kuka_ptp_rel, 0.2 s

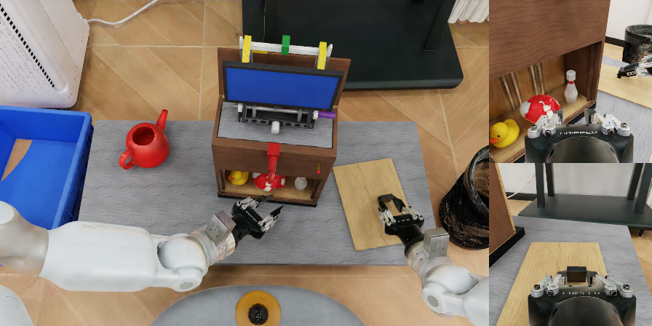R joints -23 26 -76 91 74 29 25, 475 -330 196, 85 14 -51, 17 -99 1, 32. L joints 1 -51 91 -103 -68 -11 -30, 441 -46 260, 59 -63 -50, -73 -68 0, 35. Camera 84 27 1233, 43 0 -90, 0 -100 0

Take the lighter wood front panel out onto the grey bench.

R: PTP_REL {A1 -0.12, A2 0.03, A3 0.17, A4 0.03, A5 0.00, A6 -0.07, A7 -0.01}
R: GRIP(0.0)
L: PTP_REL {A1 0.22, A2 -0.13, A3 -0.02, A4 -0.12, A5 0.16, A6 -0.21, A7 -0.31}
L: GRIP(35.6)
